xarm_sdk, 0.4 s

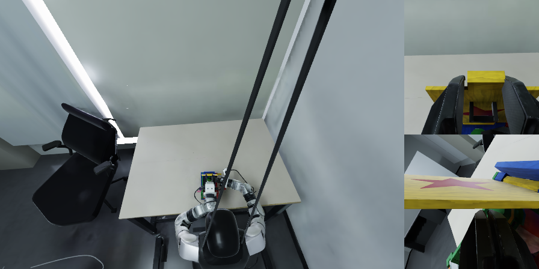R 367 -4 124, 39 92 -8, 52 -29 -81, 0. L 342 11 224, 100 -8 4, -9 -100 1, 28. Camera -77 75 1094, 65 -4 -76, -9 -100 -2
right.set_servo_cartesian([367.4, -4.1, 124.3, -95.7, -35.9, -19.8])
right.set_gripper_position(0)
left.set_servo_cartesian([342.3, 10.8, 224.2, 10.4, -87.4, 164.7])
left.set_gripper_position(289)

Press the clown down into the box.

right.set_servo_cartesian([366.3, -7.1, 125.3, -95.5, -36.0, -20.0])
left.set_servo_cartesian([320.0, 13.0, 207.8, 0.3, -75.3, 175.1])
left.set_gripper_position(255)
